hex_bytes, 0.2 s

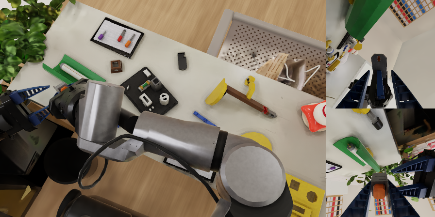R -265 612 235, -54 71 45, -74 -13 -66, 29. L -302 619 221, 87 -2 49, -37 -69 62, 43. Camera 758, 0 96 29, 100 0 0

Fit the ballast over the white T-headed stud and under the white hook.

7FF7FE7DB7A780F8CCFFF800800800800800800915
